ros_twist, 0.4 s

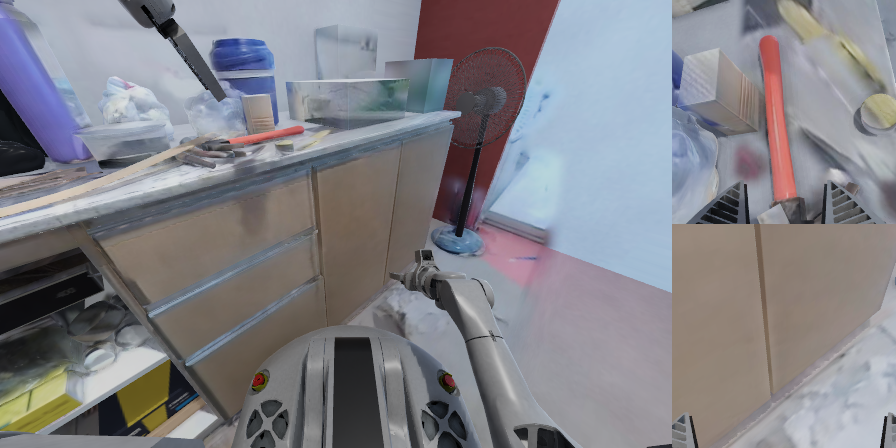R 500 -225 393, 77 1 -64, 0 -100 -1, 119. L 385 270 1020, 52 -17 -84, -71 -63 -31, 49. Base. Camera -123 26 1034, 84 2 -55, 1 -100 -2

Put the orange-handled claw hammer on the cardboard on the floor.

right_twist: {linear: {x: 0.000, y: 0.000, z: 0.000}, angular: {x: 0.00, y: 0.00, z: 0.00}}
right_gripper: {position: 0.119}
left_twist: {linear: {x: 0.141, y: -0.019, z: -0.128}, angular: {x: -0.15, y: 0.18, z: 0.23}}
left_gripper: {position: 0.050}
cmd_vel: {linear: {x: 0.000, y: 0.000}, angular: {z: 0.000}}
